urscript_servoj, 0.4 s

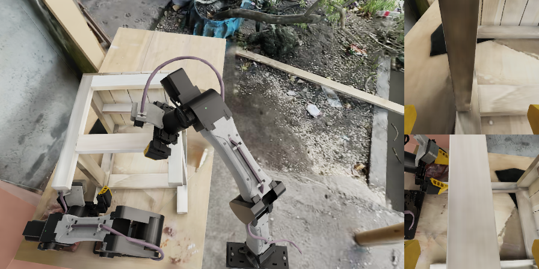R joints 42 112 140 -84 -34 -42, 250 126 352, -4 73 -69, 100 8 3, 94. L joints 89 52 26 -59 66 82, 152 347 128, 91 3 -41, 6 -100 5, 93. Camera -81 -38 944, 50 3 -86, 8 -100 1
servoj([0.7385, 1.9541, 2.4419, -1.4662, -0.5895, -0.7344]) # right
rq_move(1) # right
servoj([1.5580, 0.9155, 0.4600, -1.0367, 1.1518, 1.4244]) # left
rq_move(4) # left

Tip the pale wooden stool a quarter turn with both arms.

servoj([0.7244, 1.9082, 2.4154, -1.4594, -0.6128, -0.7358]) # right
rq_move(0) # right
servoj([1.5805, 0.9292, 0.4880, -1.0527, 1.1783, 1.4711]) # left
rq_move(1) # left
